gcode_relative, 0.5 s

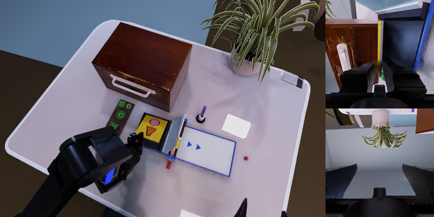R 243 -268 308, 98 2 -18, -2 100 4, 90. L 363 129 96, 89 -1 -46, -46 -1 -89, 9. Camera 225 -25 803, 36 14 -92, 32 -95 -2

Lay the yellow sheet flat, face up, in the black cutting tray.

T2 G91 G1 X-10.1 Y-0.4 Z-29.1 A0.1 B15.6 C-0.4 S23.9
